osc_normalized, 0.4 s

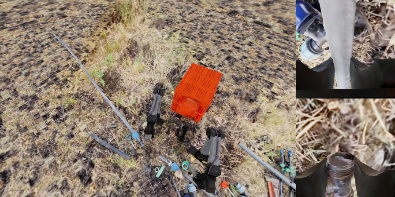R 178 -181 22, 28 20 -94, 59 -81 1, 39. L 225 386 99, 36 -10 -93, -92 -18 -34, 21. Camera 557 176 1324, -42 -42 -81, -71 70 0

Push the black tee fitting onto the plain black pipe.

[0.059, 0.078, 0.168, -0.080, -0.179, 0.155, 1.00, 0.000, 0.000, 0.000, 0.000, 0.000, 0.000, 1.00]
